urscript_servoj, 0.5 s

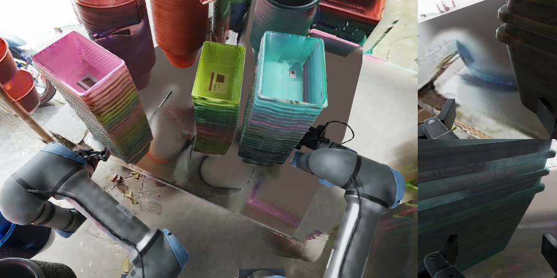R joints -118 -167 -77 14 156 -48, 697 -447 90, 66 68 -32, 72 -70 -1, 88. L joints -39 -163 -102 44 48 29, 649 518 44, 87 2 -49, 3 -100 0, 87. Camera 71 0 1188, 47 -3 -88, -4 -100 2
servoj([-2.0604, -2.9164, -1.3484, 0.2502, 2.7194, -0.8355]) # right
rq_move(0) # right
servoj([-0.6726, -2.8512, -1.7782, 0.7762, 0.8419, 0.5074]) # left
rq_move(1) # left

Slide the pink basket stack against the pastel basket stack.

servoj([-2.0530, -2.9135, -1.3523, 0.2605, 2.7169, -0.8260]) # right
servoj([-0.6752, -2.8511, -1.7743, 0.7705, 0.8378, 0.5105]) # left
